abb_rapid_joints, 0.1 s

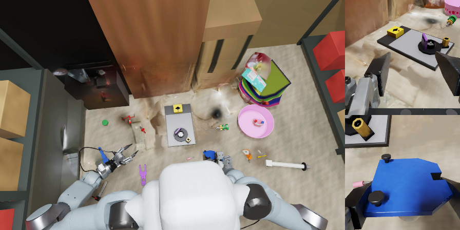R joints -101 41 3 112 52 -9 22, 235 -213 114, 55 21 -80, 10 -98 -19, 76. L joints 82 -19 11 -85 -47 -45 24, 315 263 231, 59 -76 -29, -79 -61 0, 55. Camera 51 38 1493, 34 -2 -94, -11 -99 -1
T_ROB_R: MoveAbsJ [-100.5,40.8,3.1,111.7,52.4,-8.8,21.6], vmax, fine, tool0;
T_ROB_R: g_MoveTo 76.1;
T_ROB_L: MoveAbsJ [81.9,-19.3,10.5,-85.5,-47.1,-44.5,24.3], vmax, fine, tool0;
T_ROB_L: g_MoveTo 54.5;

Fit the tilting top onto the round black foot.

T_ROB_R: MoveAbsJ [-97.1,42.9,1.3,109.0,47.7,-6.8,17.2], vmax, fine, tool0;
T_ROB_R: g_MoveTo 61.7;
T_ROB_L: g_MoveTo 54.7;
